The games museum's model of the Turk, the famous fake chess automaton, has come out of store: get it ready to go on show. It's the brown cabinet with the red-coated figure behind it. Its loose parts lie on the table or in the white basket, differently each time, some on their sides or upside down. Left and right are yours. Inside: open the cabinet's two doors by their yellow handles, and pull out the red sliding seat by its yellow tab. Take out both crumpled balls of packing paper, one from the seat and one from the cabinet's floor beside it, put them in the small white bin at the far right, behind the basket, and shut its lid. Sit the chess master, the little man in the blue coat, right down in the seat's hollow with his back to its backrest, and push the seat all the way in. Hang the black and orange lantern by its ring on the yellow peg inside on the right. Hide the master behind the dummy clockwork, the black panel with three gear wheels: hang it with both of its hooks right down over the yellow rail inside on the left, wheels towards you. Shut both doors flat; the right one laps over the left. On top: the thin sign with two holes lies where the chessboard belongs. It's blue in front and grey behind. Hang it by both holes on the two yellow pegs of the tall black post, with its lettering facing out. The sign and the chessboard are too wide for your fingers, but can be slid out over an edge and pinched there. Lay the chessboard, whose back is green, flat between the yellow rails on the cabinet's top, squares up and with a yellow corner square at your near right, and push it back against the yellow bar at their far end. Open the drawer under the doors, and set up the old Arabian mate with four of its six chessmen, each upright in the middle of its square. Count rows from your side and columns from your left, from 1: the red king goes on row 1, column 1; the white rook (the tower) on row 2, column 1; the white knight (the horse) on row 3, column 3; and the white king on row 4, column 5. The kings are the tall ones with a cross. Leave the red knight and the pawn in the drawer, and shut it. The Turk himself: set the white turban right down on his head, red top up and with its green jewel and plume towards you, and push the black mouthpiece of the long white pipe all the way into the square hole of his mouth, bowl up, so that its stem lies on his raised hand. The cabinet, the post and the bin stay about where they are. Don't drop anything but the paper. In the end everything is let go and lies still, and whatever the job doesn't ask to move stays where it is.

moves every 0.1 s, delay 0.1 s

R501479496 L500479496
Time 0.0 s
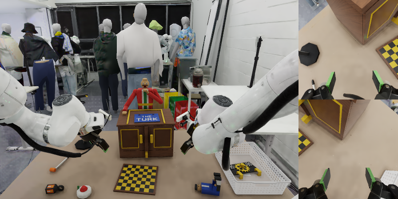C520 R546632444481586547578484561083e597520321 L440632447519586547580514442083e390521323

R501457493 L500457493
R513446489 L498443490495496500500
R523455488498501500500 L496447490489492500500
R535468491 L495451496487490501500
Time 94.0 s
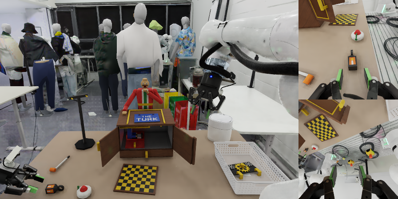C520 R548579419464587466584514447055e583521324 L389650407586550507508500400051e339544305

L516510502
L515509502
L513507503
L504502501
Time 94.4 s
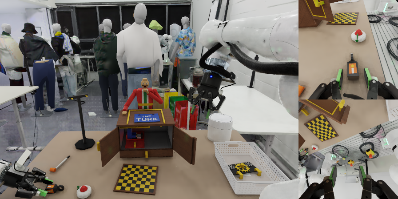C520 R548579419464587466584514447055e583521324 L396654407586550507508500400051e337545309

hold
L500499500500499500460
L501499500500500500460
L501499500500500500460
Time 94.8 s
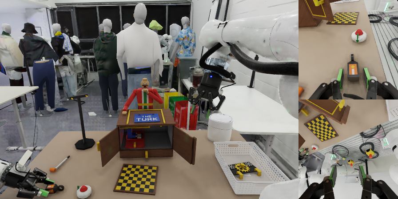C520 R548579419464587466584514447055e583521324 L396655407586550507508500400038e336545309

L500500501500500500463
L500500501500500500472
L500500500500500500474
L500500500500500500474
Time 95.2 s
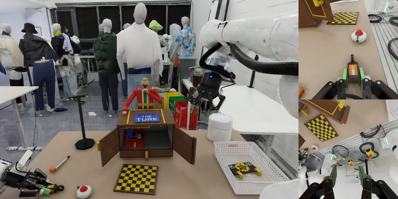C520 R548579419464587466584514447055e583521324 L396655407586550507508500400027e337545309

L500500500500500500474
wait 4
L500489500
L500478500
L499463499
L499456498
L501471498
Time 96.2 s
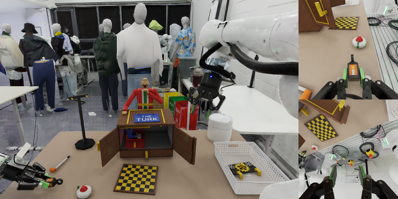C520 R548579419464587466584514447055e583521324 L396644408586550508508501400027e340544304

L501491498
L502504499
L501502501
hold
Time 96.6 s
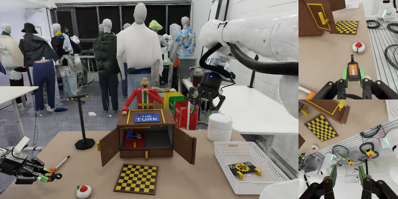C520 R548579419464587466584514447055e583521323 L397640408586550508509500400027e342544299

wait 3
R484494503505506493500 L518486503501505500490
R468487507511512486500 L537472506502511500490
R464485506516514482500 L548465509502512499490
R476490505516515485500 L546468510502509498490
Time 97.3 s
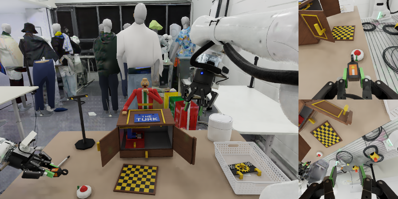C520 R537574420476596484578509437055e578523317 L409631409586550498496503400027e341544303

R491495510516514489500 L544470507502507497490
R494496510517514489500 L546470507501506496490
R496496506518514489500 L548471508500505496490
R498497505519514490500 L548471509500505495490
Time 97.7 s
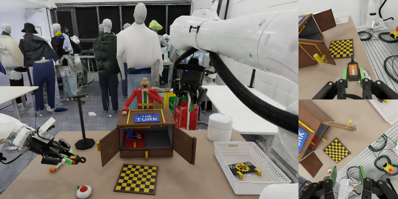C520 R534571424491599512564515425055e569529302 L428618412589545489486505401027e337544312

R500497505520513493495 L548471509500504495490
R497496503521512494495 L547472509499504494490
R495494499521511496495 L548472508498504494490
R493493497522510497500e488535461 L548472508497504494490
